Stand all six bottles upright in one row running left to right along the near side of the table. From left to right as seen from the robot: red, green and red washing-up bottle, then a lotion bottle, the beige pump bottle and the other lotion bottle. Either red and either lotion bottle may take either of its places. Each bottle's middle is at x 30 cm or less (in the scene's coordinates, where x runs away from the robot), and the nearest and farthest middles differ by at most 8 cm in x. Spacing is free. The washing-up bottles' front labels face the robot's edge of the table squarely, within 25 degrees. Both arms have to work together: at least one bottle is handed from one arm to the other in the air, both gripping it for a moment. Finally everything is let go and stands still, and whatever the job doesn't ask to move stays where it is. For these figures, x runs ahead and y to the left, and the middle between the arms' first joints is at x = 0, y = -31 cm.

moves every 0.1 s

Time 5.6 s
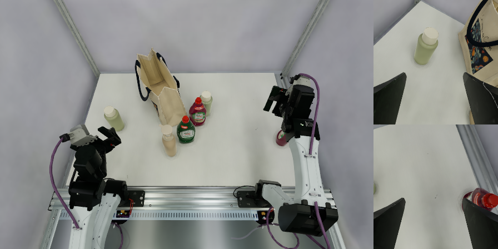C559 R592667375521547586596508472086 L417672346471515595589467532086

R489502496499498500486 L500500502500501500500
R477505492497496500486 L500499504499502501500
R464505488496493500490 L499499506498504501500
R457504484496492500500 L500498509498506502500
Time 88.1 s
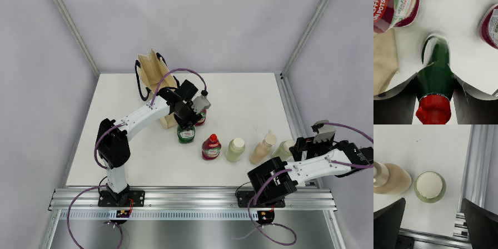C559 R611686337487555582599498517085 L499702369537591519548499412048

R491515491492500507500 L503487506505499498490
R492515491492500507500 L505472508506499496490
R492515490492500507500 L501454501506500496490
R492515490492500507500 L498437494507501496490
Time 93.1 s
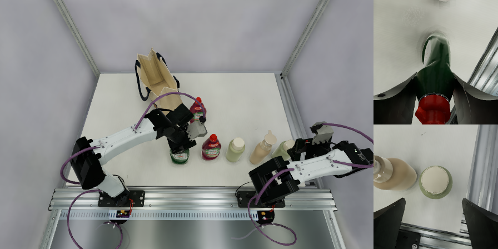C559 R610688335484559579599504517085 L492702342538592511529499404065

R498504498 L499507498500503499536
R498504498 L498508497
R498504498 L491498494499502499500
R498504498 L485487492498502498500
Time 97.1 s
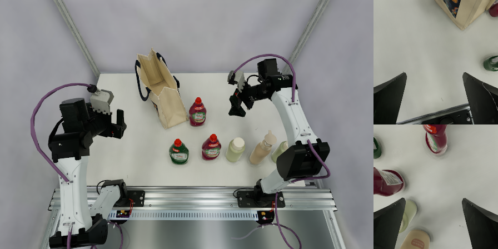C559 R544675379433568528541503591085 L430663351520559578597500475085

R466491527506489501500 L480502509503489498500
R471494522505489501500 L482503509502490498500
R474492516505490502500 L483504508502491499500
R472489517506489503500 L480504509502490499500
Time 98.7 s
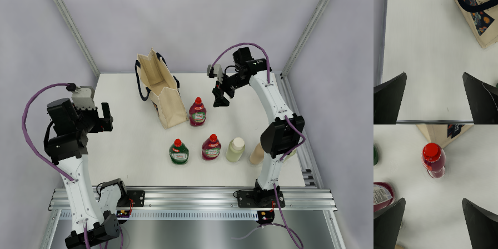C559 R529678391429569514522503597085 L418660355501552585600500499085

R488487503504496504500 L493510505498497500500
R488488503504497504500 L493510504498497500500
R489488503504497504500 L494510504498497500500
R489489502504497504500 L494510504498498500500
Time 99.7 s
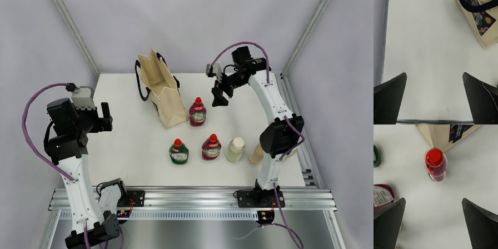C559 R527677390428568513519502598085 L417660355500552585600500500085

R496494504503499502500 L495509504
R498495505503500501500 L495509504
R498495505503500501500 L495509504
R498496505 L495509505
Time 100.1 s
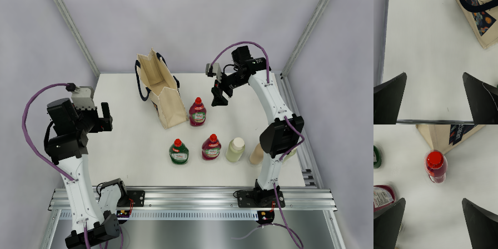C559 R526676390427567513519502598085 L417661355500553585600500500085

R498497505 L495509504
R499497504 L496507503
R499498504 L497504502
R499498504 L497502502
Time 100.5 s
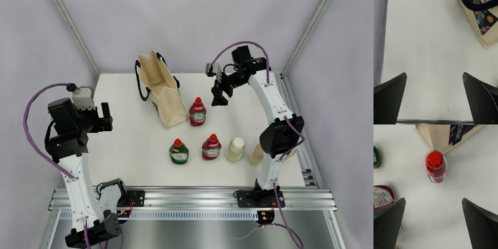C559 R526676391427567513519502598085 L417662356500553585600500500085

R499498504 L497503502
R499498504 L497503502
R499498504 L498503502
R499498504 L498503502
R499498504 L498503501
R499498504 L498503501
R499499503 L498503501
R499499502 L498503501
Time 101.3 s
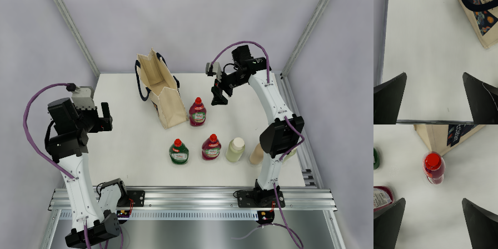C559 R526675391427566514519500598085 L417662356500553585600500500085

L498503501
L498503501
L498502501
L498501501
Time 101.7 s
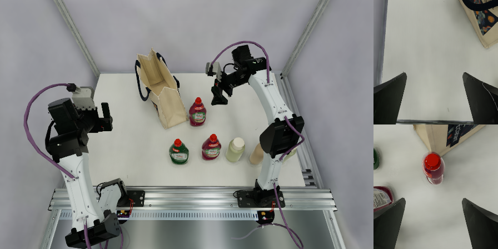C559 R526675392427566514519500598085 L416662356499554584600500501085

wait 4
R495509501500502498500
R489518503499503497500
R483532504498503496500
R483543504496504494500
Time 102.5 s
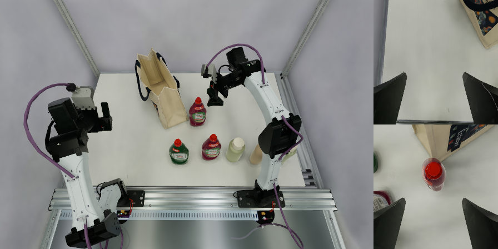C559 R521679392426566513517499599085 L416662356499554584600500501085

R488541505497505494500
R489542508498506494500
R488545509498507494500
R491539509498507495500
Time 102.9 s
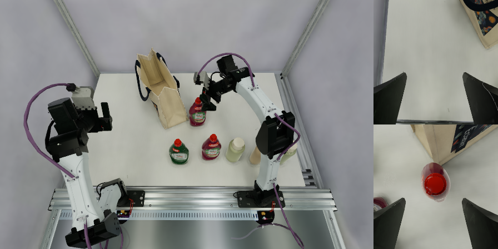C559 R515689392429569512518501598085 L416662356499554584600500501085

R490540508498506495500
R490538508499506495500
R492535507499505495500
R493532506499505495500
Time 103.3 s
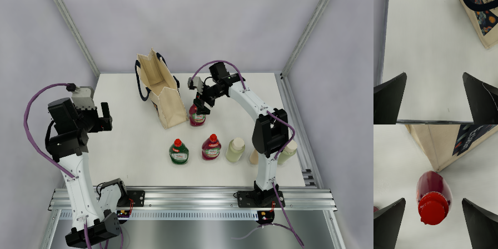C559 R510698394430570513519501598085 L416662356499554584600500501085

R497527505499505496500
R501522504499505496500
R503517502499505496460
R504515501499504496460
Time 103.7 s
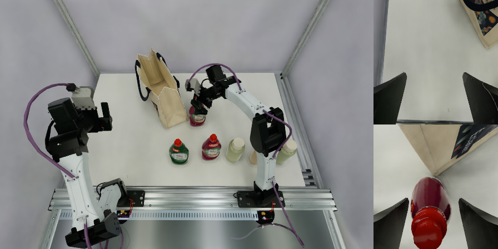C559 R508701395430570514520500598063 L416662356499554584600500501085

R505514500498504496460
R507515500498504496460
R507515500498504496460
R507515500498504496460
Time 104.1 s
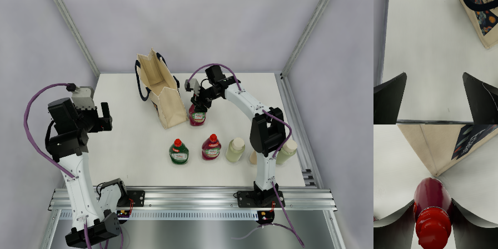C559 R508701395430570514520500598048 L416662356499554584600500501085

R507515500498504496460
R507516500498504496460
R507516500498504496490
R507516500498503496490
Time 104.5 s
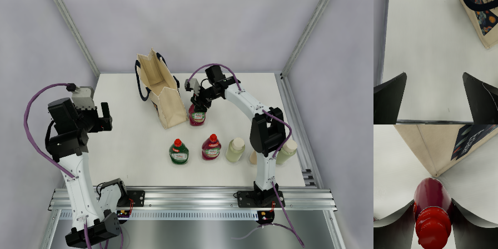C559 R507701395430570515521501598048 L416662356499554584600500501085

R502502503503502499490
R498487507507501503490
R498488507507501502490
R499488506506500502490
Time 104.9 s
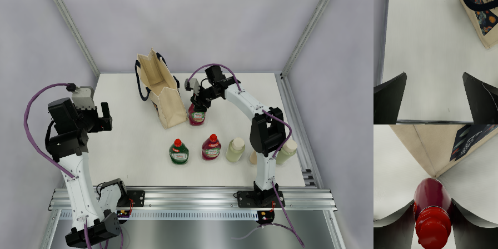C559 R507701396430569516522500598048 L416662356499554584600500501085

R500489505506500502490
R500489505506500502490
R500489505506500502490
R500488505506500502490
R500489505506500502490
R500489505506500502490
R501475504505500501490
R503460502504500501490
R497448490505501501490
R489437478507502503490
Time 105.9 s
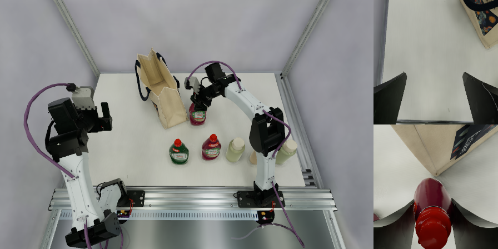C559 R507699395432571515522501598048 L416662356499554584600500501085

R478444469508503504490
R471445461508504506490
R469448461508506507490
R477454476509507508490
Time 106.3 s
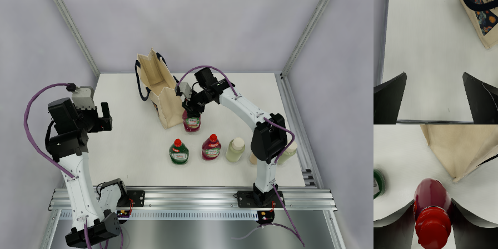C559 R498694381433573513521502598048 L416662356499554584600500501085

R475457487510509509490
R472459492511510509490
R465458490511510510490
R469456492511508510490
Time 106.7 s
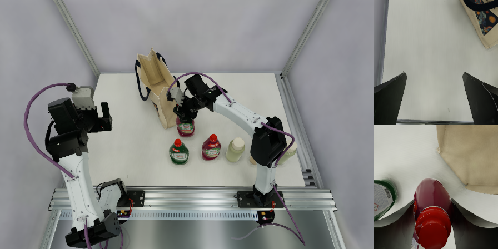C559 R490695375435574516526502596048 L416662356499554584600500501085

R465452492511507512490
R465449495512508513490
R460447497512509513490
R465447500512507514490
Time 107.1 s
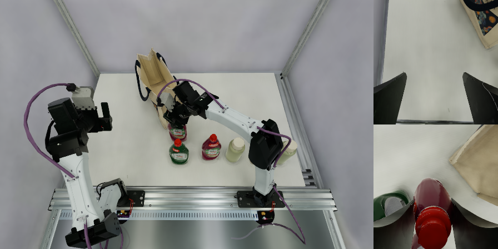C559 R481694368436574518529501596048 L416662356499554584600500501085

R461446498512507515490
R459451499511507515490
R458454498511508513490
R463456501510506513490
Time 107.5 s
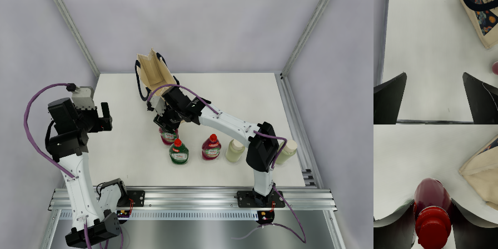C559 R472692362435573521530500595048 L416662356499554584600500501085

R467457502509506514490
R473457505509506514490
R474456506510506514490
R475455508510505514490
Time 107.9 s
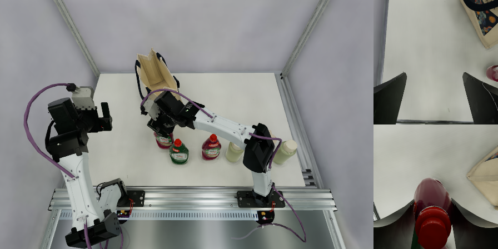C559 R467692358435573522532500595048 L416662356499554584600500501085

R479458508509504513490
R484460510508503512490
R489463512507503511490
R491465511507502510490
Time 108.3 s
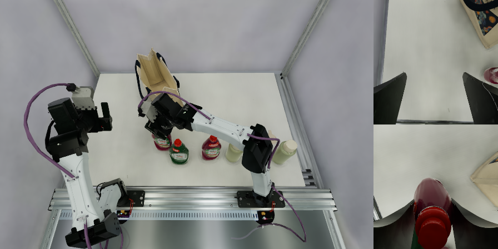C559 R465693356435573521532501595048 L416662356499554584600500501085

R492466510506501510490
R493468508506501509490
R493470507505500509490
R493469507505500509490
R493469508505500509490
R493469508506501509490
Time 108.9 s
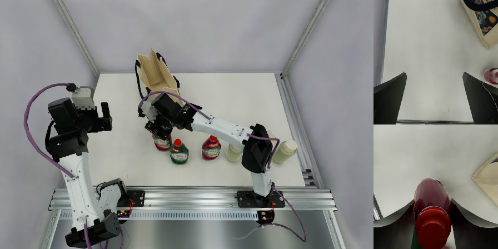C559 R466693356436574520532501595048 L416662356499554584600500501085

R493469509506501509490
R493468509506501509490
R493468509506501509490
R493468509506501509490
R492468509506501509490
R492468510506501510490
R492468509506501509490
R492468509506501509490
R492468509506501509490
R492469509506501509490
R500500500500500500490
R500500500
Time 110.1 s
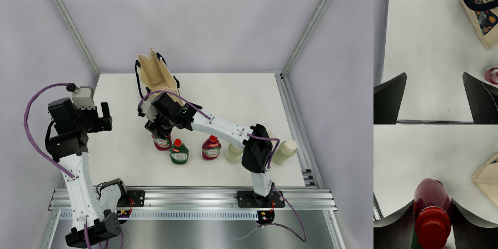C559 R465692356435573521532501595048 L416662356499554584600500501085

hold
hold
R499496501
R498493501
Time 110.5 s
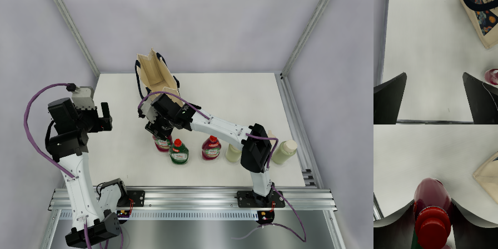C559 R466694356437575519532502595048 L416662356499554584600500501085

R498492502502500503490
R498492502502500503490
R489492497503501504490
R480491492504501505490
R471492481504503505490
R464492473505505507490
R469491480504505507490
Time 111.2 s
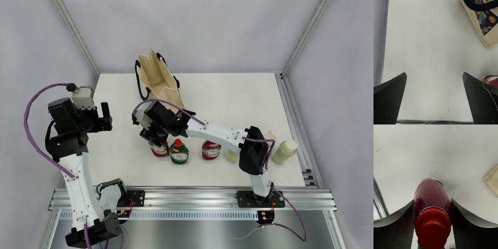C559 R460696347437575519530501595048 L416662356499554584600500501085

R476496487504506508490
R484504496504508507490
R490512503505508506490
R495518507504508504490
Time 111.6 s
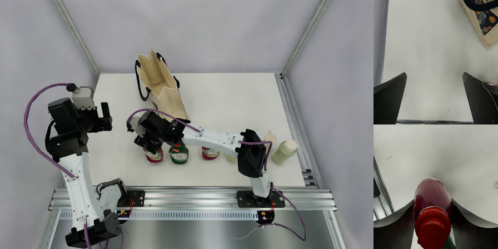C559 R456699343436574521532501595047 L416662356499554584600500501085

R496515506504506504490
R493508506504504505490
R500517503502503501490
R508527500500503495490
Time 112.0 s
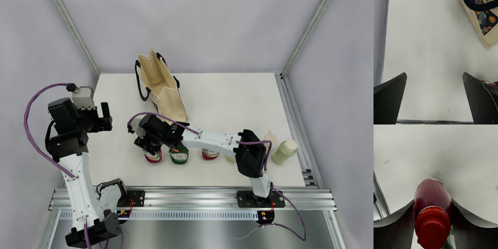C559 R454701344433571524534501594047 L416662356499554584600500501085

R515538497498503490490
R521547495496503486490
R522548495496503486538
R522547495497503486538
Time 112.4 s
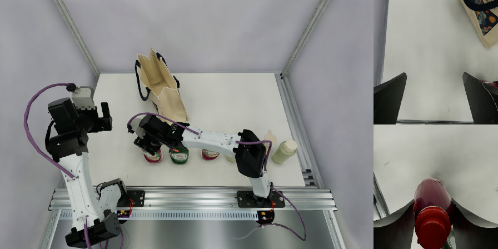C559 R454702344433571524534501594065 L416662356499554584600500501085

R522548495497503486536
R519541496497503488500
R522526495497502489500
R527516493497502489500
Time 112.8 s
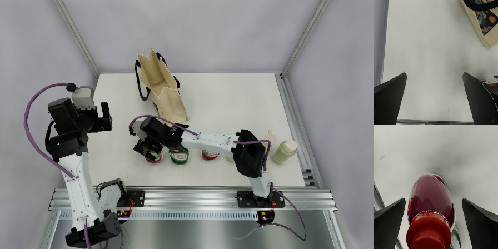C559 R456706343436573523534501594085 L416662356499554584600500501085

R535502491497502490500
R542488489498502491500
R545467489499502494500
R545452490500502497500
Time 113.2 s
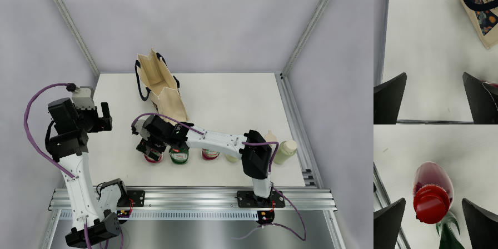C559 R461698341436573523534501594085 L416662356499554584600500501085

R548452489500502498500
R550456487500501498500
R545461486501501503500
R541465486502501508500
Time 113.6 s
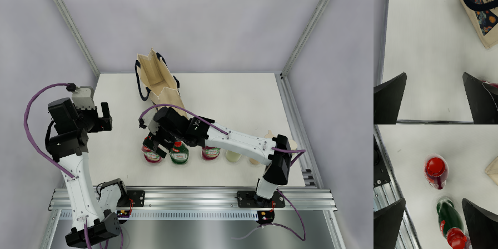C559 R470678337429566525534501594085 L416662356499554584600500501085

R539474488503501510500
R535479490503501511500
R526485495503502511500
R520489498503502509500
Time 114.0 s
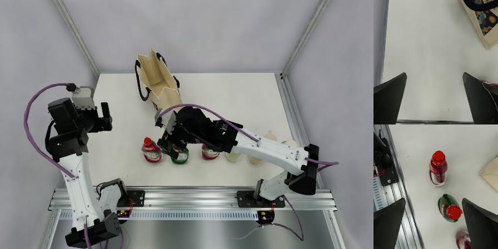C559 R479666333419553527532501595085 L416662356499554584600500501085

R513500501501502505500
R508510503
R504509505499503499500
R503504504500503500500
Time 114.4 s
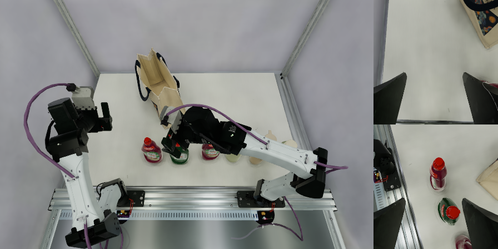C559 R480662332416546528532501595085 L416662356499554584600500501085

R503504504500503499500
R504505504500503499500
R505507505499504498500
R505507505499504498500
R505507505499504498500
R505507505499503498500
R505507505499503498500
R505507505499503498500
R505507504499503498500
R505507504499503498500
R505507504499503498500
R505507504500503498500
R505507504500503498500
R505507504500503498500
R505507503499503498500
R505507503499503498500
R504507503499502498500
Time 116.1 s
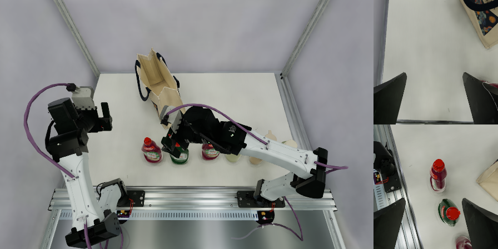C559 R480661332415545528532501595085 L416662356499554584600500501085

R504507503500502498500
R504507503500502498500
R504507503500502498500
R504507503500502498500
R504507503500502498500
R504507503
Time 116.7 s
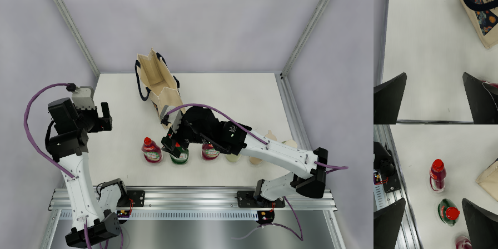C559 R480661332415545529533501594085 L416662356499554584600500501085

done
